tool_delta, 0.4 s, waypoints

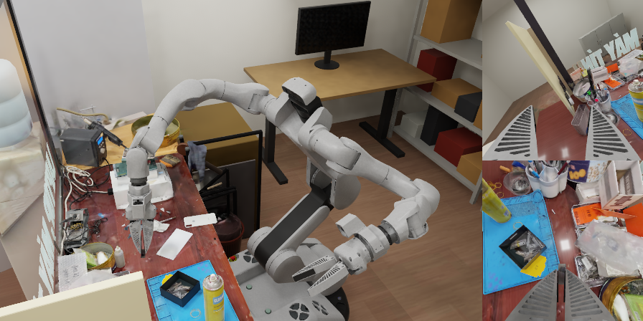R -346 1104 1062, 1 93 -36, -99 -5 -15, 11. L 162 865 712, -87 29 -41, -22 52 83, 98. Base. Camera 1275, 0 56 83, 100 0 0

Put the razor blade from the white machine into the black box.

R548394583515502495497 L500500500500500500502 B500500501
